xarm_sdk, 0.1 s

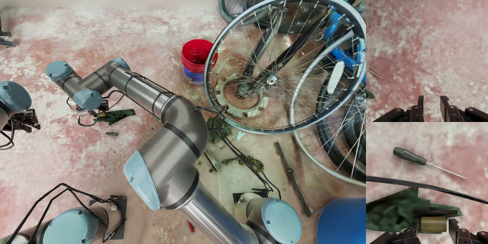R 477 387 39, 0 0 -100, -18 98 0, 49. L 349 572 170, -1 0 -100, -39 92 0, 28. Camera 83 0 758, 42 -4 -91, -4 -100 3
right.set_servo_cartesian([476.8, 386.6, 38.9, -179.9, 0.1, -169.5])
right.set_gripper_position(479)
left.set_servo_cartesian([349.3, 572.4, 169.7, 179.8, -0.3, -157.3])
left.set_gripper_position(270)

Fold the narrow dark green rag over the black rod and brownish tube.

right.set_servo_cartesian([476.1, 378.6, 87.7, -179.9, 0.1, -169.7])
right.set_gripper_position(485)
left.set_servo_cartesian([349.4, 572.3, 169.8, 179.8, -0.3, -157.2])
